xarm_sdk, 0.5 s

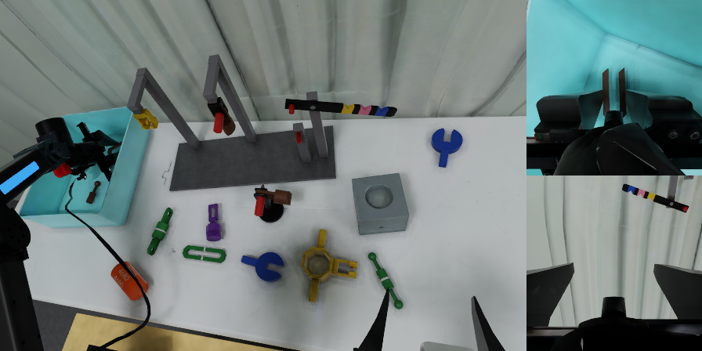R 249 -247 264, 100 3 -6, -3 100 0, 85. L 586 520 28, 63 -1 -77, -67 -50 -55, 28. Camera 165 -189 705, 45 32 -84, 20 -95 -26
right.set_servo_cartesian([248.6, -247.2, 264.3, 177.3, 86.8, 179.3])
right.set_gripper_position(850)
left.set_servo_cartesian([585.8, 520.0, 28.1, -144.7, -18.8, -66.2])
left.set_gripper_position(283)

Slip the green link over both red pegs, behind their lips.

right.set_servo_cartesian([248.6, -247.2, 264.4, 177.4, 86.9, 179.4])
left.set_servo_cartesian([586.6, 520.1, 30.4, -144.5, -18.8, -66.3])
left.set_gripper_position(449)
